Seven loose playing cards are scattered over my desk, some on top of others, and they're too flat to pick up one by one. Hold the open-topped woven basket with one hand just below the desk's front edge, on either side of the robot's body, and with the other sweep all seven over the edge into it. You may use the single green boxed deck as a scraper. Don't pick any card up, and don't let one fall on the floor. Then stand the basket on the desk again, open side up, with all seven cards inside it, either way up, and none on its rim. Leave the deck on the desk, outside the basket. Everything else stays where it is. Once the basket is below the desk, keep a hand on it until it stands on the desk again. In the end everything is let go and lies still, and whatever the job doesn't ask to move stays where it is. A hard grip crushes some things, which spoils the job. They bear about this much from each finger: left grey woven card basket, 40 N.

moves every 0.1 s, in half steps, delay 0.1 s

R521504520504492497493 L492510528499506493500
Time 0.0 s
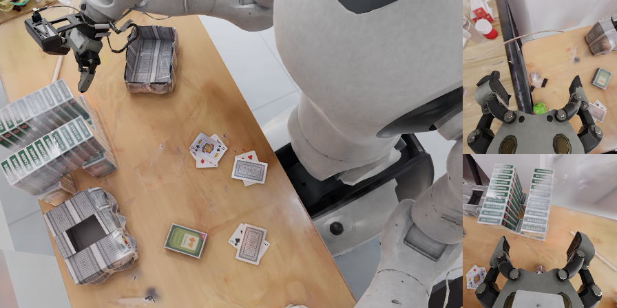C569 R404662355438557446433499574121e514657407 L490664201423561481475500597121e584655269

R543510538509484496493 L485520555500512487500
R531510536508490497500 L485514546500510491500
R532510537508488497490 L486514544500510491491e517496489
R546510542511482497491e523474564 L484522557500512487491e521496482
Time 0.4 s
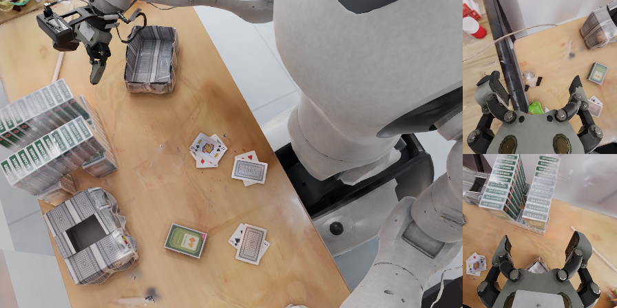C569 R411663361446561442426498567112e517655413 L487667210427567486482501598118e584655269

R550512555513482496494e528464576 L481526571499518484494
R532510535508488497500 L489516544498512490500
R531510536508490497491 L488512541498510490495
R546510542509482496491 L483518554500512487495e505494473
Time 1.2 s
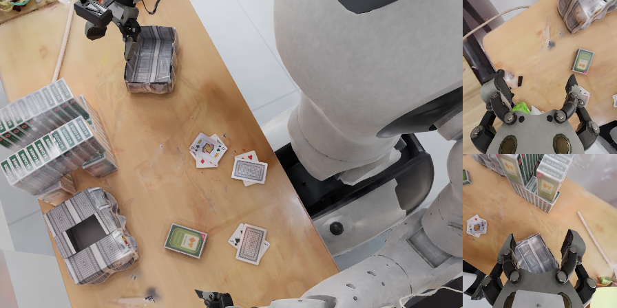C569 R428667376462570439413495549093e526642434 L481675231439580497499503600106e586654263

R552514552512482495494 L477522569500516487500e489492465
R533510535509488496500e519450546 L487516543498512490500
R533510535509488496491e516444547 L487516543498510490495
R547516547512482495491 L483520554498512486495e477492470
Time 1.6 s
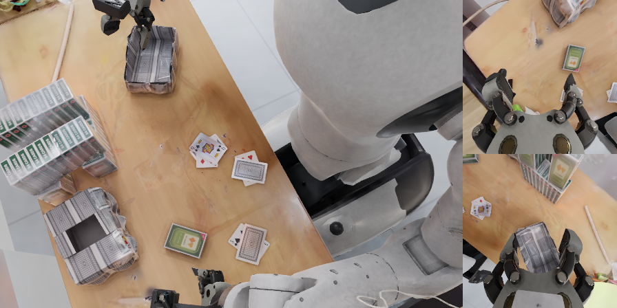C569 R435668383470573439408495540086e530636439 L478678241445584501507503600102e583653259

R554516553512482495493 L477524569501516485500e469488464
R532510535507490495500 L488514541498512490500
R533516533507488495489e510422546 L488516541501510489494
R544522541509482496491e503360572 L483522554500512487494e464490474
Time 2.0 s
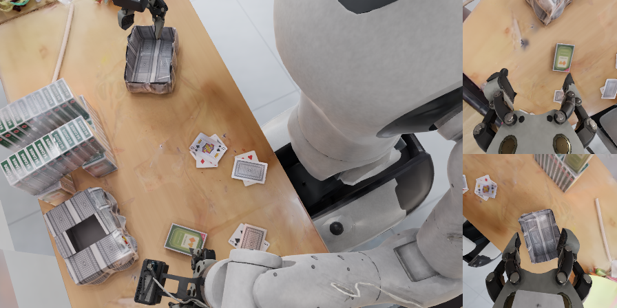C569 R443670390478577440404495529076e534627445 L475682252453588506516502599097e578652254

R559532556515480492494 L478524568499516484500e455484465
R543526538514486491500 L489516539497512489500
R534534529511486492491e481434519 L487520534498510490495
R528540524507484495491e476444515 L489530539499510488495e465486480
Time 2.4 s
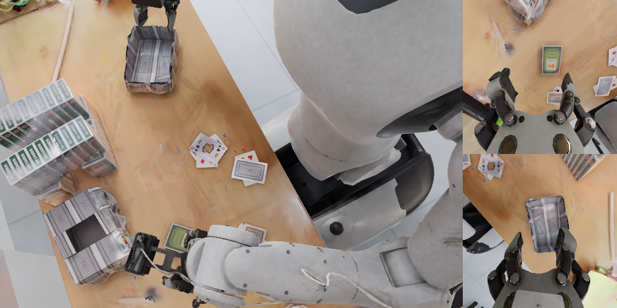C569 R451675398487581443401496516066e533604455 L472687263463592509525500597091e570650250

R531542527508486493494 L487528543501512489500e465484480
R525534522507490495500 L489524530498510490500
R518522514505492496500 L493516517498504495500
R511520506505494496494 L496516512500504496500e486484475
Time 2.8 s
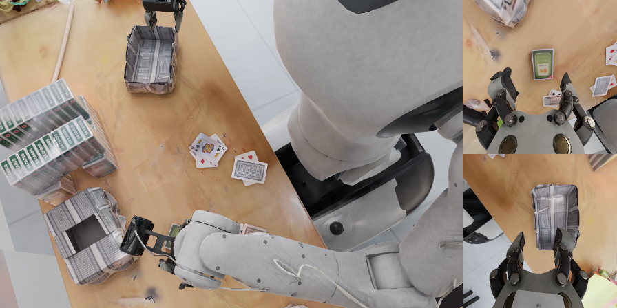C569 R456681402494584447400498509061e530598457 L470692270470595512531498595088e565647247

R507522504504494497494 L498520508500504496500e486478466
R505522503504494497500 L498518499496504495500
R502518501 L499516502497504496500
R503514499501494498500 L498514504500504496500e487484477
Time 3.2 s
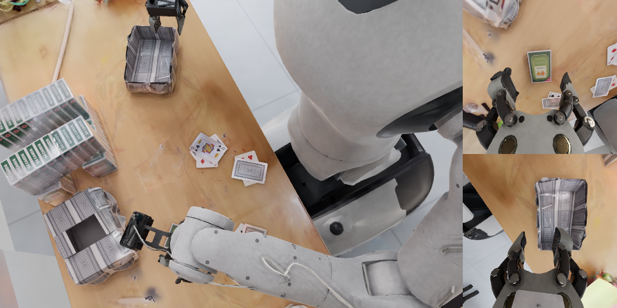C569 R457685403497586449400500505055e527598457 L470695271473595512533498594088e562645244

R502514501 L497512505e485478472
R502514501503496499500 L497512496497502496500
R502514501 L500514500
R500508500 L499508502
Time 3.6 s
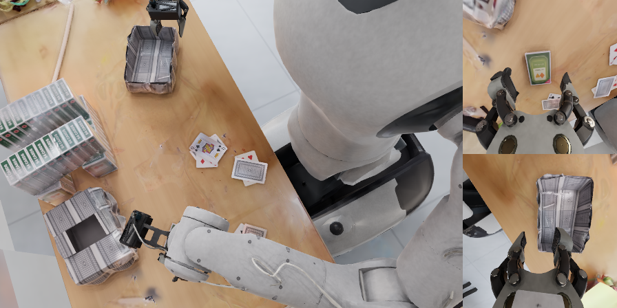C569 R457688403499586449400500502055e526598457 L469698272475596513534497594088e560643241

Le495490488
Le496490487
L500500496
hold
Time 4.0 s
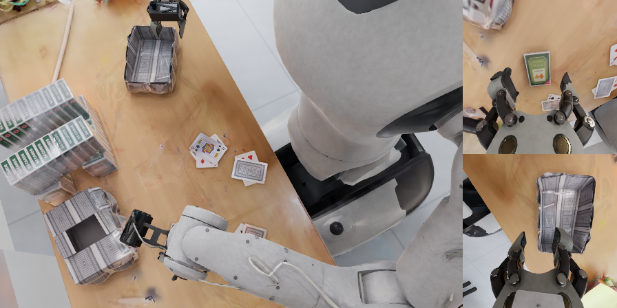C569 R457688403499586450400500502055e525598457 L469698272475596513535497594088e560642240

hold
R502524501 L501518498
R504546502 L503536499
R508560502 L506550501
R506560501501502498500 L507550504e501496494
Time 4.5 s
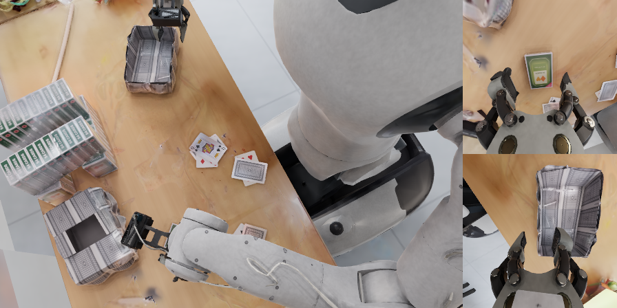C569 R457694404498586450400499502055e523599457 L469702272475596512534497594088e560642240

R504538500 L506532501e498490487
R503526499 L505520496
R500528500 L499520497
R504520502500500500491e484494501 L502516501500500500491
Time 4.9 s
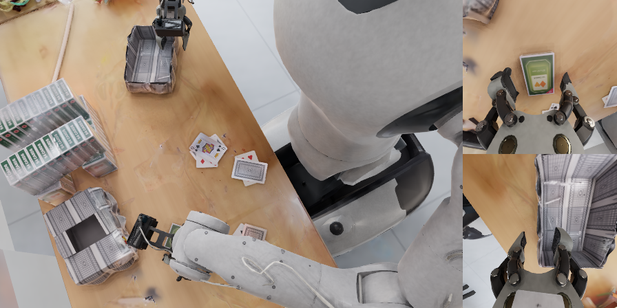C569 R458702404498587450400500503055e520601457 L470709272475596513534497594088e560641239

R502506501500500500491e490492502 L504506502500502500491
R504502502501500498482 L501502503500502500482
R502500501500500500482 L501502503500500500483
R501500503500500500482 L502500501500500500489
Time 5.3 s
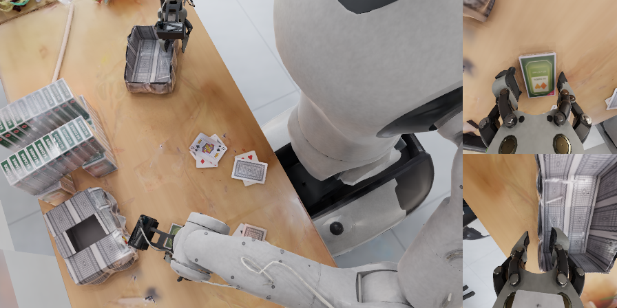C569 R458704404498586450400500503038e518600457 L470710272475596513535497594071e560642240

R500500500498500499484
R500500500500500500490
hold
hold
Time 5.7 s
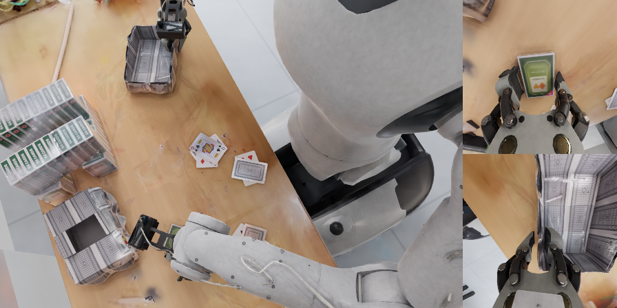C569 R458704404498586450400500503019e518600457 L470710272475596513535497594065e560642240

hold
hold
R500500500500502500491 L500502500500500500491
R500500500500500500491 L500502500500500500491
R500500500500500500488 L500502500500500500482
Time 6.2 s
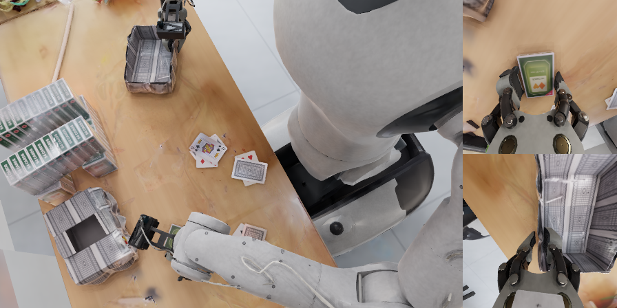C569 R458704404498586450400500504014e518600457 L470710272475596513535497594063e560641239

R500500500500500500491 L500500500500500500491e493488487
R500492500500500500493 L500492500500500500491e492486485
R500484500500500500495 L501484498498502499491
R500462500500500500495 L497470501
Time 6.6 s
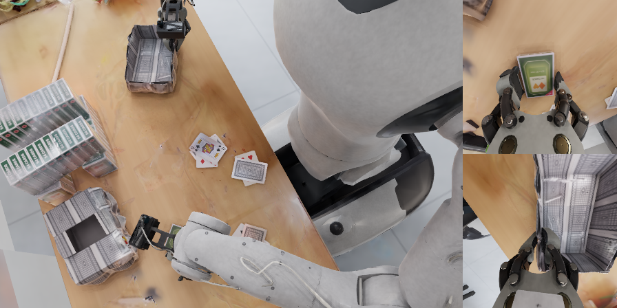C569 R458703404498587450400500503007e519600457 L471710272476596513535497594062e560640238

R500446500 L495458502
R498464499 L494470499
R500488500 L492486498e495488488
L496496498e494490490
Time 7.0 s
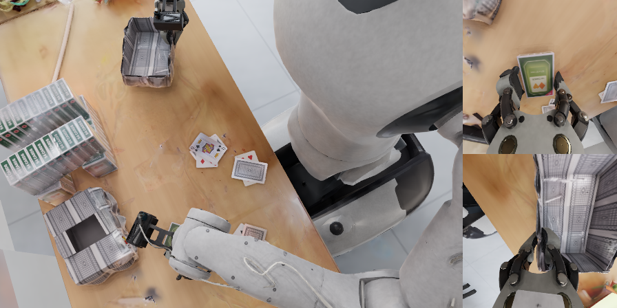C569 R458696404498586450400500503007e523599457 L471705272476596513535497593062e559639237

L495496497
L496496500
L496496500
hold
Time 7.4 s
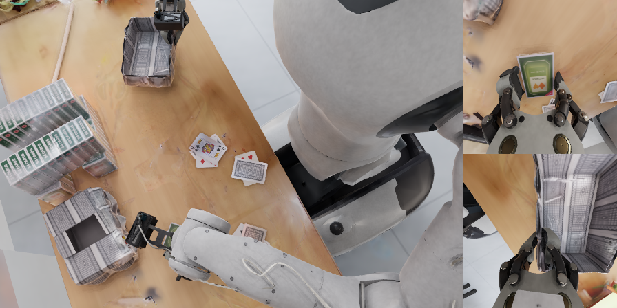C569 R458696404498587450400500503007e523599457 L470704272475596512535497593062e559638236

hold
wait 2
R523500499
R546500499
R564500498498496499494
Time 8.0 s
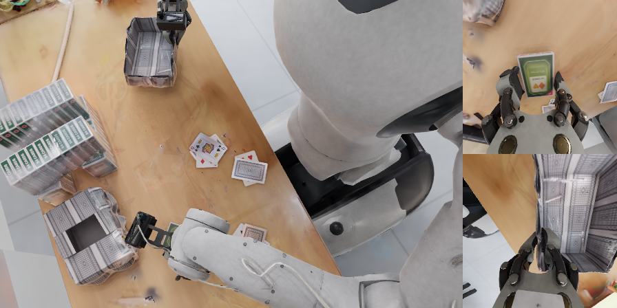C569 R463696404499587450400500503007e527598457 L470704272475596513535497594062e559638235

R570498496498492499494
R566498498498492499494 Le494486486
R566498498500486500494 Le493484483
R571498499501480498494 L500500496
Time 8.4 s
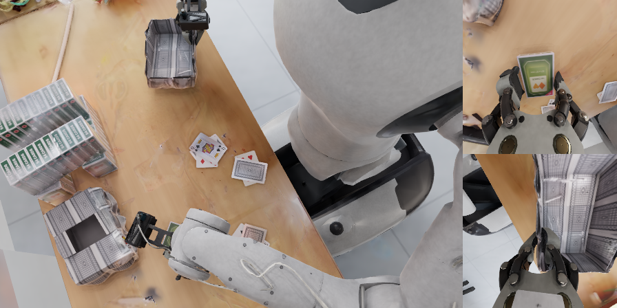C569 R476696403502587450400499495007e536595456 L470704272475596512535497594062e558637234

R577496495499476497494
R576498497498476499494e536482492
R576498497500476500494e539484491
R577498495498478499494 Le493484487
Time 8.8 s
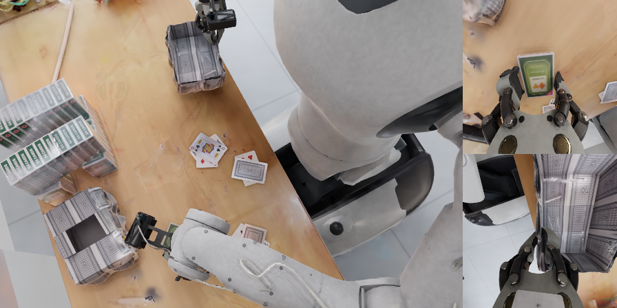C569 R489695403511587451402500478007e541591455 L470704272475596513535497594062e558636234

R546498495498488499494 Le492484485
R547500497499488497494 L499498497
R562500498500478500494e542500484
R575498494498476499494
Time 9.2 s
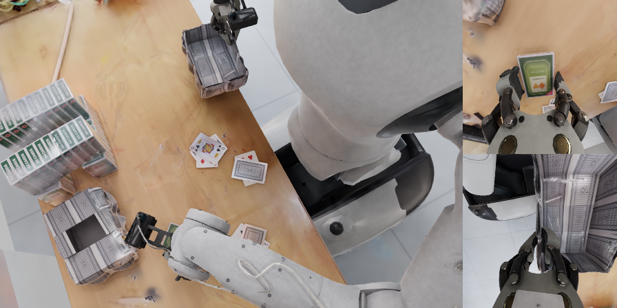C569 R501695403517587454406500465007e547589453 L470704272475596512535497594062e557635232

R573496491498484499494
R573496491498490499494
R574498491498492499494 Le495486488
R547498493 Le493486487
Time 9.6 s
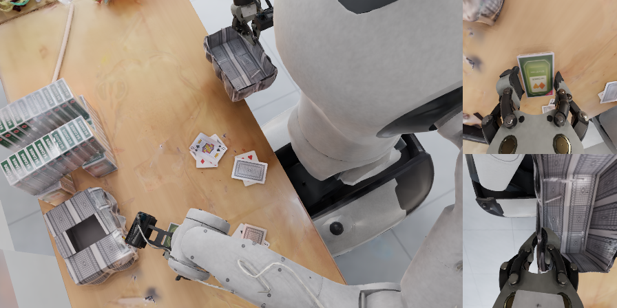C569 R518695403524587457412500452007e560588446 L470704273475596513535496594062e557634232

R547502493 L498498504500504500490
R561506496 L498500517501506498490
R574506491 L498500521501506498490
R543504491 L498500512
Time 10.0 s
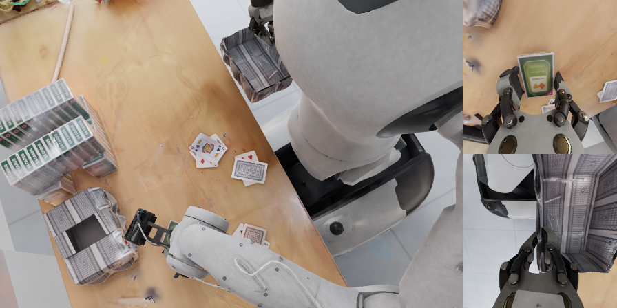C569 R529696403524587457413500451007e570588439 L470704275476596514538496592062e555633232

R530526491 L499502520499506497490
R532552494 L497502532498512495490
R533550497 L496500534500512496490e469486504
R518554496e483528516 L494500533499512497490e469484504
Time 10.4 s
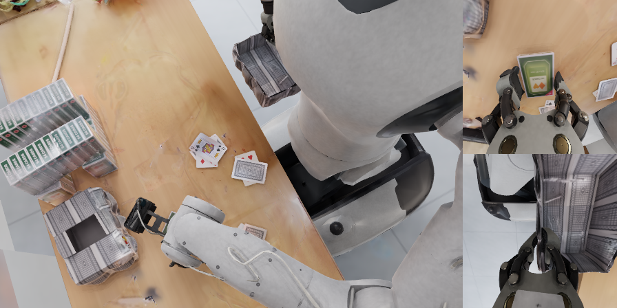C569 R535702402524587456412500452007e574590435 L469704279479597515543496590062e552633234

R506568497e471542525 L494500537497514496490
R505560498 L495500540500514496490
R502560496 L495500540500514496490
R499570497 L496502543498514495490
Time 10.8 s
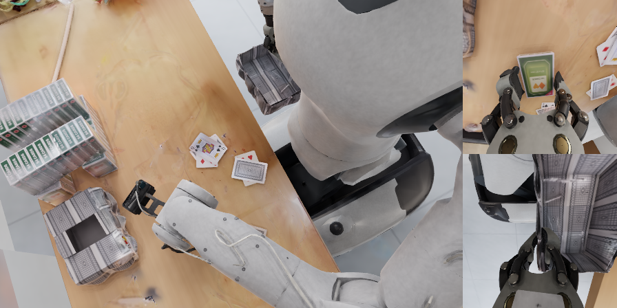C569 R537715402524587456412500453007e570598438 L468704288483597516552495585062e545632237

R499560497e467542521 L497500541500514496490
R496560491e461540523 L497500541500514496490e461480514
R499568488 L495500545498516495490e454476519
R496554487 L493500535497514496490
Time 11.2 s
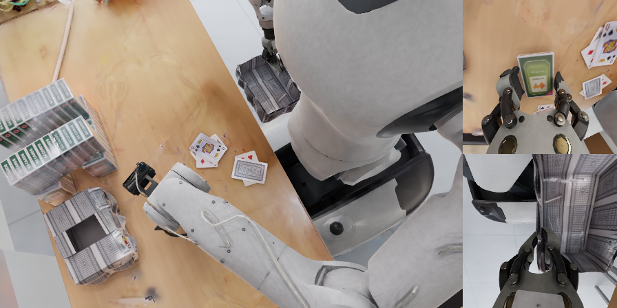C569 R537727401524587456412500453007e565606440 L468704296488598518560493580062e539631241

R486534470 L493500539498514495490
R480526456e475534505 L495502549499518493490
R485514463e475520509 L494500537499512497490
R491504470 L496502525497508496490e471478512
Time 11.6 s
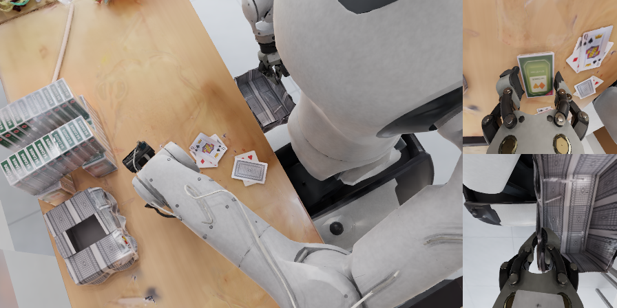C569 R534734395523587456412500453007e562614440 L466703306493598518569491572062e532629247

R488500467 L497502523497510496490e468474513
R483498459 L493498526498510499490
R489500469 L497502514499506497490
R492500476e486508506 L500502509499504497490
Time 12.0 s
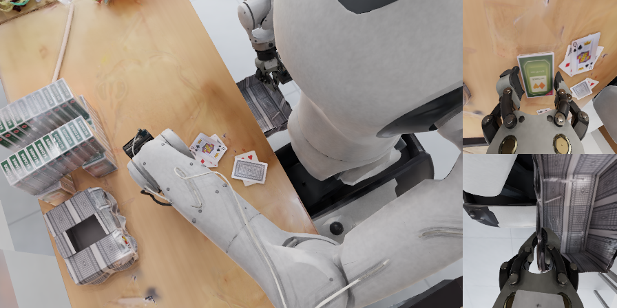C569 R532734389524587456412501452007e560616440 L466703311496598518573491568062e528626250

R493500478e484504510 L498502508498504499490
R493498483 L498502508e480478503
R493498483 L499502506499502497490e481474501
R495500484 L496502498
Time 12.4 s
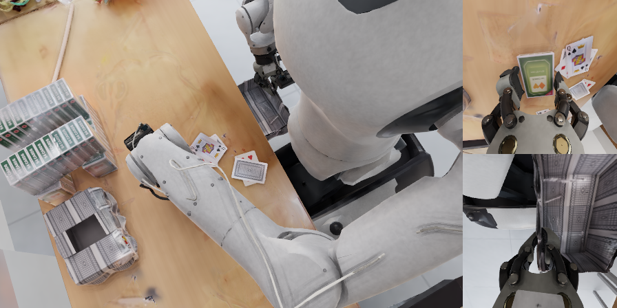C569 R530734386524587456412501452007e559618440 L466703314498598518575489565062e525624252

R495500484 L497502501498502499490
R495500484e486504506 L498502504498504499490
R496498487e483502511
R498498495
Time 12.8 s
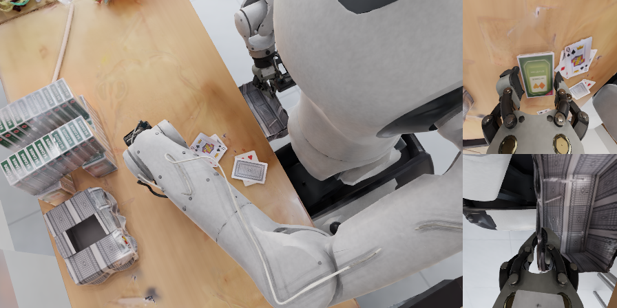C569 R530734383524587456412501453007e558619440 L465703315499598518576490564062e524623253

L500502496e492484494
L500502496e492486494
L497502492
hold
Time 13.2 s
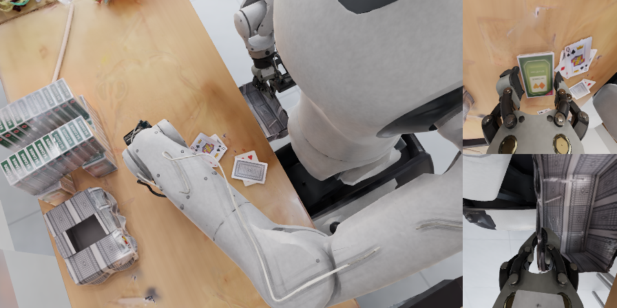C569 R529733383524587456412500453007e557619441 L465703315499599517577490564062e523621253

hold
hold
hold
hold
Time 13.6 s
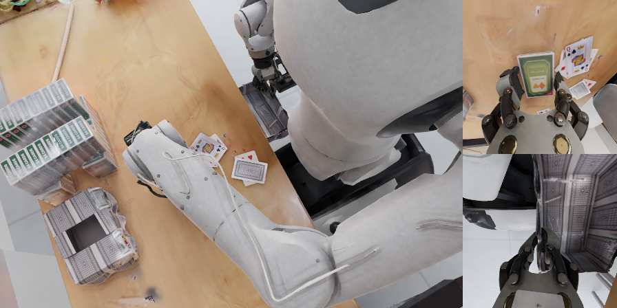C569 R529733383524587456412500452007e557619441 L465704315499599517576490564062e523621253

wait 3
L512500481500494500490
L525500461500486500490
L537500447500482500490
L542498445503482499490
